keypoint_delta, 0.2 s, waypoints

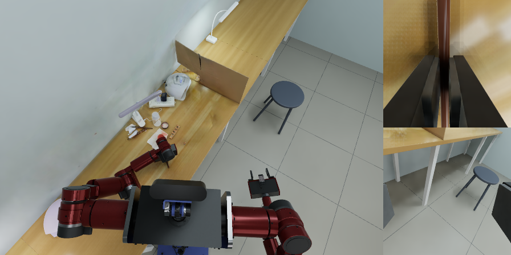R 411 1191 354, 3 35 94, 96 -27 7, 77. L -141 1302 471, 0 100 0, 94 0 35, 6. Camera 1326, 2 88 48, 100 -2 0

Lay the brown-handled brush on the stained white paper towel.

L500483500497499499506500502
